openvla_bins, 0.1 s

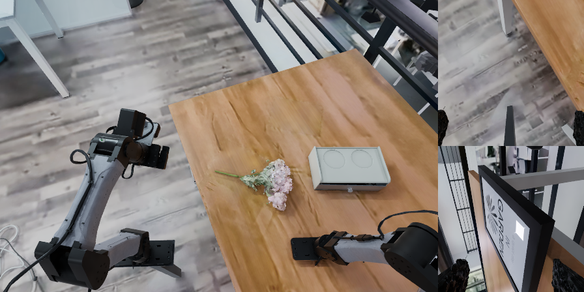R 641 439 777, 81 -15 56, -39 58 72, 63. L -212 32 834, 10 12 99, 98 16 -12, 94. Camera 952, -2 -51 -86

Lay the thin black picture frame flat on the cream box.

128 128 128 128 128 127 175 128 128 128 128 128 128 255
